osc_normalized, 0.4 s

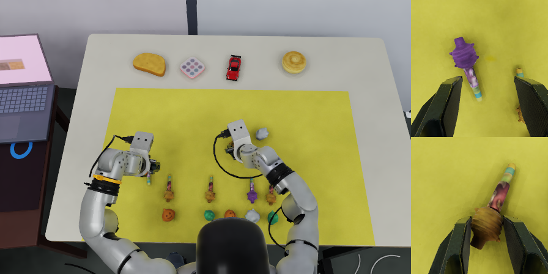R 411 -58 14, 56 20 -80, 34 -94 0, 29. L 330 195 69, 32 -16 -93, -22 -97 9, 45. Camera -10 42 972, 43 -1 -90, -2 -100 0

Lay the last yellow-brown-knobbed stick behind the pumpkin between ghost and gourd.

[0.000, 0.000, 0.000, 0.000, 0.000, 0.000, 1.00, 0.052, 0.048, -0.048, 0.038, 0.029, 0.119, -0.15]
